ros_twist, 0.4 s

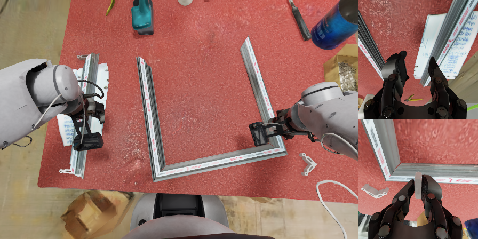R 351 -333 67, -1 0 -100, 98 19 0, 13. L 402 262 118, -1 1 -100, -13 99 1, 38. Camera 234 -2 753, 22 -1 -97, -4 -100 0

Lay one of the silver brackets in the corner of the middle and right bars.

right_twist: {linear: {x: -0.068, y: 0.086, z: -0.002}, angular: {x: 0.01, y: -0.01, z: -0.02}}
right_gripper: {position: 0.000}
left_twist: {linear: {x: -0.003, y: 0.013, z: 0.003}, angular: {x: 0.00, y: 0.00, z: 0.00}}
left_gripper: {position: 0.038}
